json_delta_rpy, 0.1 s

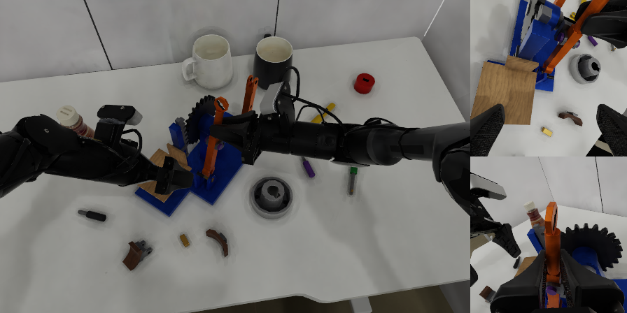R 396 11 152, 34 93 -15, 87 -37 -33, 14. L 323 110 135, 20 -58 -79, -47 -76 44, 100. Camera 24 15 687, 50 -4 -86, -8 -100 0

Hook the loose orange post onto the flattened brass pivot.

{"right": {"position": {"x": -0.3, "y": 0.4, "z": -0.9}, "grip": 0.00}}
